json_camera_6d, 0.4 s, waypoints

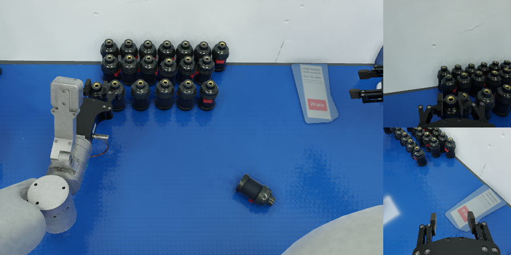R 326 -83 773, -74 -3 67, 51 -68 53, 52. L -184 -75 784, 10 -77 64, 99 12 -1, 26. Camera 718, 11 -55 -83
{"right": {"position": [0.326, -0.083, 0.773], "rotation": [-0.438, -0.733, -0.520, 0.507, -0.679, 0.530], "gripper": 0.052}, "left": {"position": [-0.184, -0.075, 0.784], "rotation": [0.066, -0.632, -0.772, 0.993, 0.118, -0.012], "gripper": 0.026}}

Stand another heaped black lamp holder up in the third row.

{"right": {"position": [0.326, -0.084, 0.773], "rotation": [-0.440, -0.732, -0.521, 0.509, -0.681, 0.527], "gripper": 0.052}, "left": {"position": [-0.205, -0.081, 0.814], "rotation": [0.094, -0.612, -0.785, 0.991, 0.129, 0.018], "gripper": 0.000}}
